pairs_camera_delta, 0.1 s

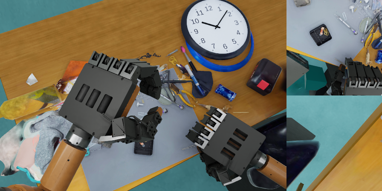R 173 142 764, -16 16 97, 36 93 -9, 7, tips -96 -84 138, -84 -95 136, -52 -99 132, -37 -91 42, -18 -109 35. L 27 10 536, 65 27 71, -8 -91 41, 33, tips -96 78 145, -91 108 145, -68 125 143, -37 90 42, -19 109 35. Camera 760, 10 -30 -95

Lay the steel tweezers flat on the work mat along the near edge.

R: position x=+1 y=-2 z=-7 rotation rx=+0.1 ry=+0.1 rz=+0.0 grip=-1 thumb thumb_x=+1 thumb_y=+1 thumb_z=+1 index index_x=+0 index_y=+0 index_z=+1 middle middle_x=+0 middle_y=+1 middle_z=+0 ring ring_x=+0 ring_y=+0 ring_z=+0 little little_x=+0 little_y=+0 little_z=+0 | L: position x=+0 y=+0 z=+0 grip=-1 thumb thumb_x=+0 thumb_y=+0 thumb_z=+0 index index_x=+0 index_y=+0 index_z=+0 middle middle_x=+0 middle_y=+0 middle_z=-1 ring ring_x=+0 ring_y=+0 ring_z=+0 little little_x=+0 little_y=+0 little_z=+0
